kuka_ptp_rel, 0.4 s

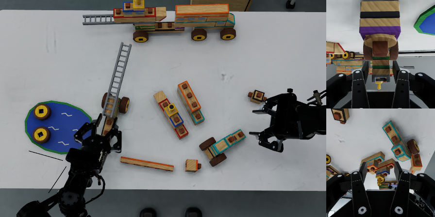R joints 119 -44 -69 97 -101 -10 27, 351 -223 162, 20 45 -87, -97 21 -11, 55. L joints -5 29 -35 -97 136 9 31, 385 183 63, 89 -24 -38, 26 97 1, 45. Camera 166 21 1005, 26 0 -97, -1 -100 0

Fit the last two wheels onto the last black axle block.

R: PTP_REL {A1 -5.03, A2 3.64, A3 1.81, A4 -7.06, A5 7.20, A6 4.72, A7 1.16}
R: GRIP(60.8)
L: PTP_REL {A1 -0.52, A2 10.38, A3 -3.10, A4 -9.06, A5 -9.77, A6 -10.40, A7 -1.56}
L: GRIP(46.4)
